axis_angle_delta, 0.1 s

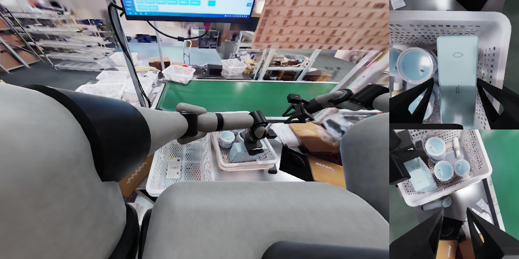R 494 -419 313, 26 39 -88, 94 -30 14, 47. L 408 -255 177, 11 -33 -94, -99 -11 -8, 89. Base. Camera 64 62 678, 69 -1 -73, 0 -100 2

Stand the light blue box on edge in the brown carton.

right position: 0.0 0.0 0.0; gripper: 4.8
left position: -0.1 0.0 -0.1; rotation: -0.27 0.96 0.04 0.1; gripper: 4.9
base: 0.0 0.0 0.0
